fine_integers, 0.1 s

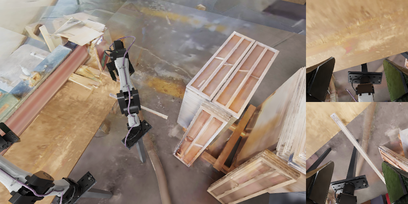R 262 -377 237, 41 -9 -91, -31 -95 -5, 87. L 278 272 309, 50 0 -87, 1 -100 0, 87. Camera -335 -32 1060, 35 -36 -86, -72 -69 0
26212,-37739,23699,30102,-4950,6683,8700,27776,27173,30946,-30359,-82,-8061,8700

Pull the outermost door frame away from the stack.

26206,-40062,21714,30156,-5667,7134,8700,27775,27173,30947,-30359,-81,-8062,8700
